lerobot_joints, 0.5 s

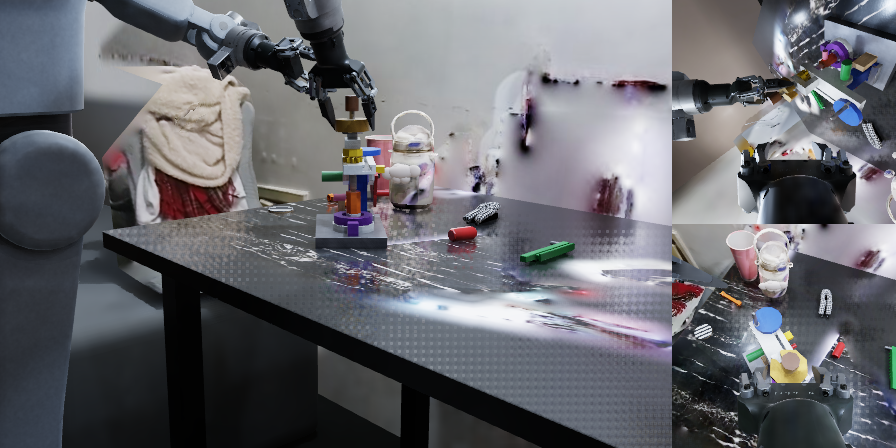R joints 32 53 -83 111 134 -23 52, 522 -64 197, 48 16 -86, 37 -93 3, 69. L joints -14 -35 77 -79 63 -25 -42, 569 63 276, 20 -95 -24, 52 32 -79, 66. Camera -278 -1018 304, 61 76 -22, 78 -62 0
{"right_j1.pos": 31.6, "right_j2.pos": 53.3, "right_j3.pos": -83.0, "right_j4.pos": 110.6, "right_j5.pos": 133.7, "right_j6.pos": -23.2, "right_j7.pos": 52.1, "right_grip.pos": 67, "left_j1.pos": -13.8, "left_j2.pos": -34.6, "left_j3.pos": 77.4, "left_j4.pos": -79.3, "left_j5.pos": 62.7, "left_j6.pos": -24.6, "left_j7.pos": -41.9, "left_grip.pos": 64}

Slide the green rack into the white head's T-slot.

{"right_j1.pos": 35.3, "right_j2.pos": 48.1, "right_j3.pos": -82.0, "right_j4.pos": 116.9, "right_j5.pos": 135.4, "right_j6.pos": -23.9, "right_j7.pos": 54.2, "right_grip.pos": 69, "left_j1.pos": -14.3, "left_j2.pos": -28.4, "left_j3.pos": 77.2, "left_j4.pos": -96.8, "left_j5.pos": 56.2, "left_j6.pos": -15.4, "left_j7.pos": -19.5, "left_grip.pos": 65}
